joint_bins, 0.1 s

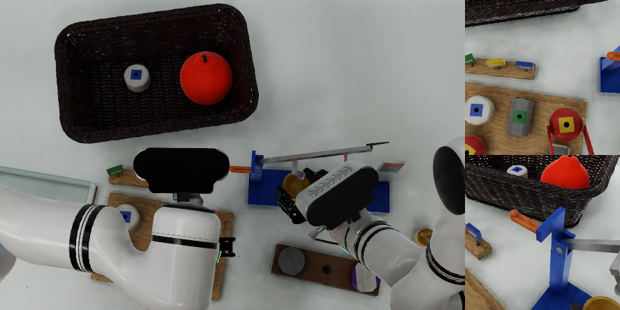R joints 92 108 -43 100 168 62 167, 340 -52 60, 55 38 -74, 57 -82 0, 43. L joints -59 -103 -43 -115 -50 101 83, 237 85 138, 17 0 -98, 0 -100 0, 43. Camera 93 41 1025, 29 0 -96, 1 -100 0

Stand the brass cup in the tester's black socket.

128 128 128 128 128 128 128 10 128 128 128 128 128 128 128 141
